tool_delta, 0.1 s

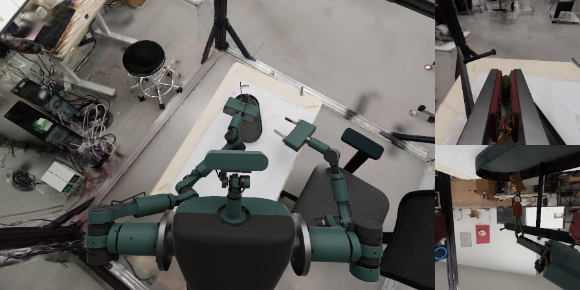R 314 1060 471, -71 29 65, -68 -1 -73, 85. L 135 977 589, 33 35 88, 93 4 -37, 4. Camera 1185, -1 95 33, 100 1 0

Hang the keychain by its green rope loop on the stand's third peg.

R496499500501499499501 L500500500500500500513
